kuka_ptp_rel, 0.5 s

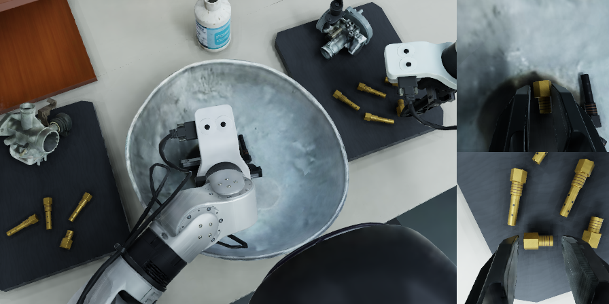R joints -71 -74 86 48 42 -5 71, 297 -308 38, 12 33 -94, 93 -38 -1, 33. L joints -59 17 -57 4 -89 30 67, 342 -27 23, 68 -14 -72, -22 -98 -1, 15. Camera 83 60 690, 34 -14 -93, -38 -93 0

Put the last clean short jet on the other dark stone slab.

R: PTP_REL {A1 -1.14, A2 -3.18, A3 -4.33, A4 8.93, A5 6.23, A6 -7.10, A7 12.51}
R: GRIP(80.8)
L: PTP_REL {A1 0.35, A2 18.48, A3 9.13, A4 -19.90, A5 -7.20, A6 8.21, A7 -4.50}
L: GRIP(0.0)
